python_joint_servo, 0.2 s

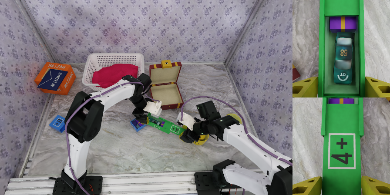R joints 20 61 34 -38 -22 -38, 202 -169 94, 25 47 -84, 88 -47 0, 43. L joints -39 120 95 -60 29 80, 286 -12 90, -22 -42 -88, -88 47 0, 49. Camera -122 35 848, 57 -4 -82, -4 -100 2
right.servo_j([0.345, 1.068, 0.591, -0.655, -0.379, -0.665])
right.gripper.move(0.043)
left.servo_j([-0.677, 2.091, 1.654, -1.042, 0.502, 1.392])
left.gripper.move(0.049)

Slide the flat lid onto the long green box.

right.servo_j([0.433, 1.140, 0.644, -0.591, -0.329, -0.572])
right.gripper.move(0.031)
left.servo_j([-0.676, 2.092, 1.655, -1.041, 0.521, 1.399])
left.gripper.move(0.038)
